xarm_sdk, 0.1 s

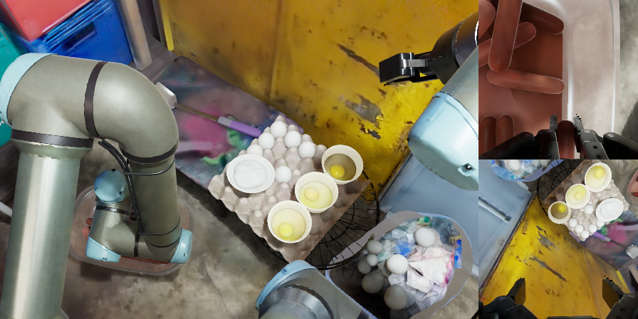R 371 -264 727, 48 -1 -88, -2 100 -2, 87. L 445 248 62, 21 -5 -98, 95 -22 22, 21. Camera -17 16 1232, 46 -3 -89, -4 -100 1
right.set_servo_cartesian([371.3, -263.6, 727.5, -178.7, 28.4, -178.1])
right.set_gripper_position(846)
left.set_servo_cartesian([444.5, 247.5, 61.5, 167.5, 0.2, 76.8])
left.set_gripper_position(200)

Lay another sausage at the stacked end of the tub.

left.set_servo_cartesian([442.9, 248.1, 55.6, 167.6, 0.2, 76.8])
left.set_gripper_position(199)
